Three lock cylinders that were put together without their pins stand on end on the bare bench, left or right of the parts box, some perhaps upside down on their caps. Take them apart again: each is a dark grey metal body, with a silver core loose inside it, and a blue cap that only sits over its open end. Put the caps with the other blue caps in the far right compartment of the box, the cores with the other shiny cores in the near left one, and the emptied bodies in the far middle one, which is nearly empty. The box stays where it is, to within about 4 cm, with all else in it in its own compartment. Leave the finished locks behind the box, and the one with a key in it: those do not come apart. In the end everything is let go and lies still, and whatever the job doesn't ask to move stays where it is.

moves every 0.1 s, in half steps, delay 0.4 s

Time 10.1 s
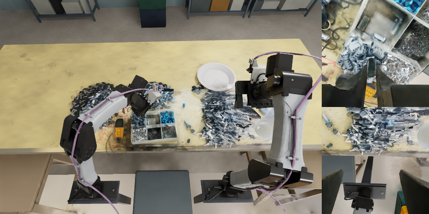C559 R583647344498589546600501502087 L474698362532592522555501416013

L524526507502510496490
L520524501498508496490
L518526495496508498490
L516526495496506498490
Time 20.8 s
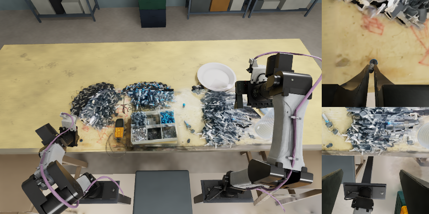C559 R583647344498589546600501502087 L385709336500570572599511490007

L538480504494510498494
L583468510484526497494
L611456520476540497494
L628442535472550505494
L634442541473554511494
L642456537469554518494
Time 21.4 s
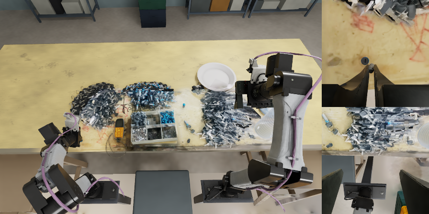C559 R583647344498589546600501502087 L391709334505574567598507484007

L646470530465552522494
L648480530467552528494
L650486532474554531494
L648502532478554535494
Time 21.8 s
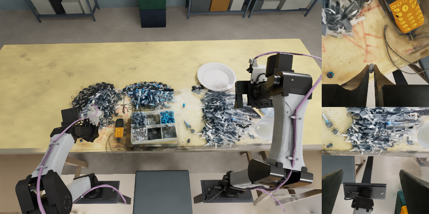C559 R583647344498589546600501502087 L417703336525585546587501450007

L644514531484554537494
L618530530492544532494
L594540527497534526494
L553536525501518518494
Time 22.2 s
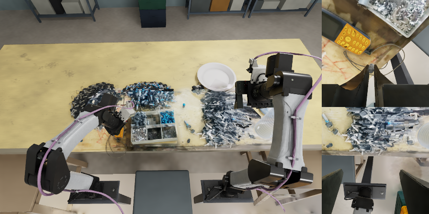C559 R583647344498589546600501502087 L445700337524596515562497421007

L527532523501508512494
L511516519502502506494
L507506520
L509500520
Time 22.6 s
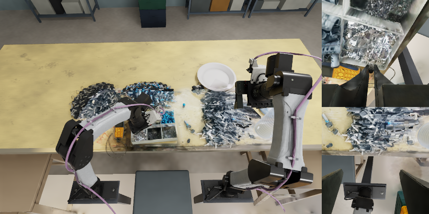C559 R583647344498589546600501502087 L466706339512599503539498408007

L509500520
L509502518
L507502512
L502504508
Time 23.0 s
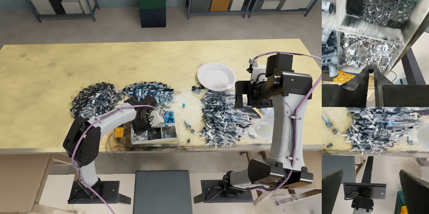C559 R583647344498589546600501502087 L466709339507600502537499407007

L502502506
hold
hold
hold
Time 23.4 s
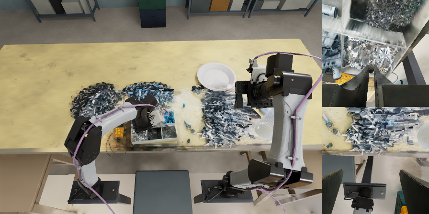C559 R583647344498589546600501502087 L467709340508600502537499407007

L500500502500502500514
L500500500500502500512
L500500500500502500509
hold
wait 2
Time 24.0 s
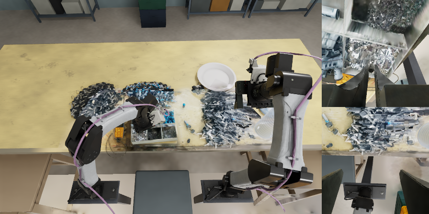C559 R583647344498589546600501502087 L468709341508600503537500407014

L486488499500496500500
L472476497500494500500
L426476496502476498500
L382476498506458496500
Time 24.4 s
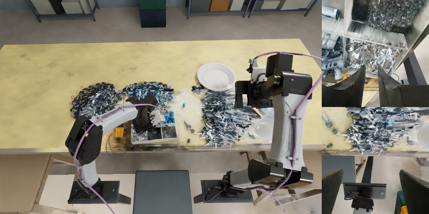C559 R583647344498589546600501502087 L468709341508600503536500407019

L337484491508440496516
L327494489510432495516
L323506481508428498510
L323512479506426500500
L325516477506428500500
L326518475508428500500
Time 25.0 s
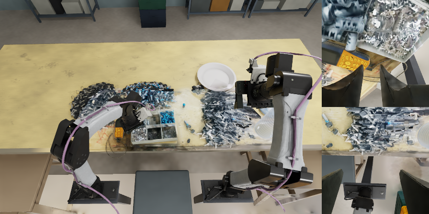C559 R583647344498589546600501502087 L449707342508599507555501417030

L334518473508432500500
L340518470506434502500
L366514473504446502500
L390516474502458500500
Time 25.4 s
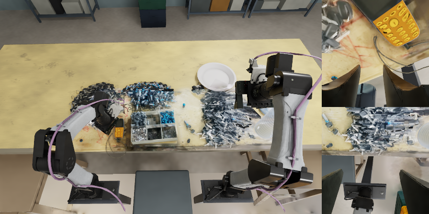C559 R583647344498589546600501502087 L419710342504599515584504446035

L427516476498474498500
L449512485498486498500
L474504493500494498500
L486498501
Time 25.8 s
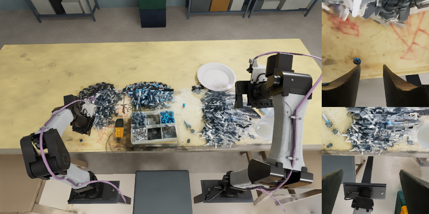C559 R583647344498589546600501502087 L392711340496598521598508480035

L492496502
L494496500
L496498500
L496498498
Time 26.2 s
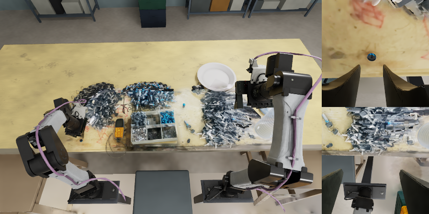C559 R583647344498589546600501502087 L385714338495598518599507488035

hold
hold
hold
hold
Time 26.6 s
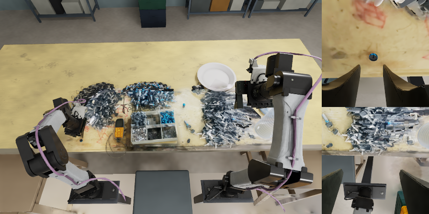C559 R583647344498589546600501502087 L384713338495598519599508488035

hold
L498514498496500498500
L494528494490500497500
L495542490486500493500
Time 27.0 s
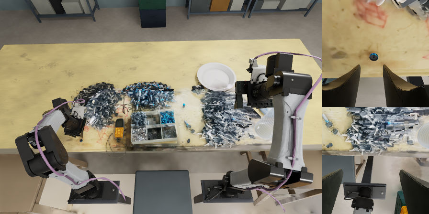C559 R583647344498589546600501502087 L384713338495598519599507489035

L497548486484500493500
L501538488486500495500
L501526490490502497500
L502516494494502498500
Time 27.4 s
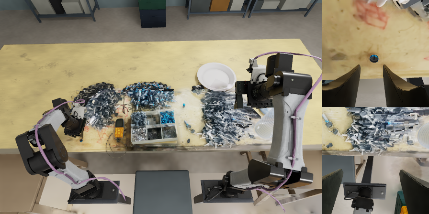C559 R583647344498589546600501502087 L383716338497599517599505489035

L502512496
L500510496
L500508496
L500506498
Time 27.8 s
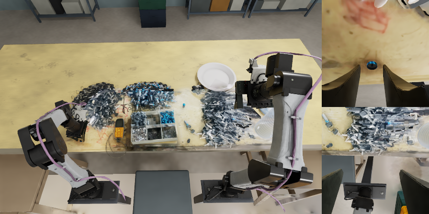C559 R583647344498589546600501502087 L383721336500600509599501489035

L500506498
L500506498
L500504498
L500504498
L500504498
L500504498
L500504498
L500504498
L500504498
L500504498
L500504498498500500476
L500504498498500500476
L500504496498500500486
L500504494498500500494
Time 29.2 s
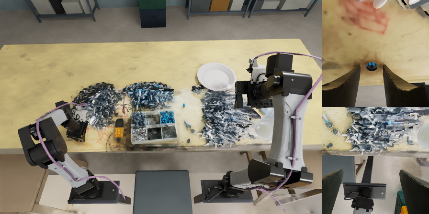C559 R583647344498589546600501502087 L384722336501600509599500489035

L500504496498500500494
L500504496498500500494
L500494496500500502504
L500484496504500504500
